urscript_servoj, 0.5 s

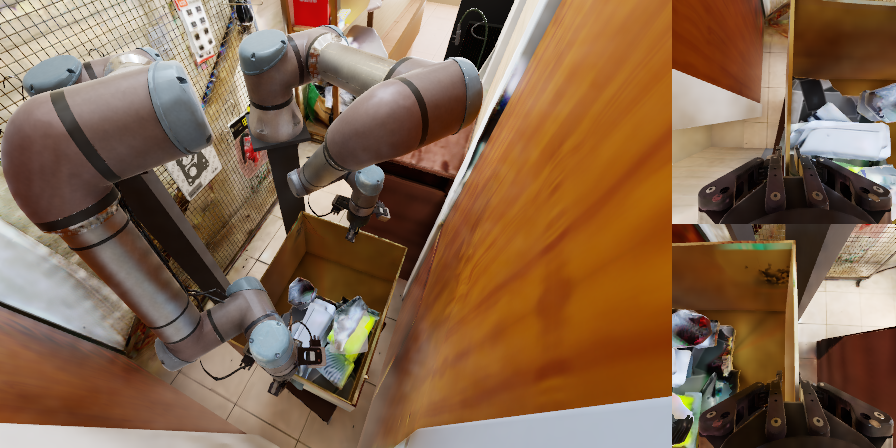R joints -77 -12 139 -211 -94 -35, -223 -388 -126, 7 8 -99, 76 -65 0, 22. L joints -74 -18 88 -159 -90 -33, -579 -84 -130, 0 0 -100, 76 -65 0, 22. Camera -752 -154 746, 55 -18 -81, -30 -95 0
servoj([-1.3366, -0.2061, 2.4229, -3.6898, -1.6325, -0.6173]) # right
rq_move(190) # right
servoj([-1.2948, -0.3198, 1.5359, -2.7792, -1.5759, -0.5765]) # left
rq_move(190) # left

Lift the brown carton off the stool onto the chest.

servoj([-1.3290, -0.2124, 2.4155, -3.6813, -1.6309, -0.6113]) # right
rq_move(192) # right
servoj([-1.2882, -0.3152, 1.5180, -2.7660, -1.5759, -0.5792]) # left
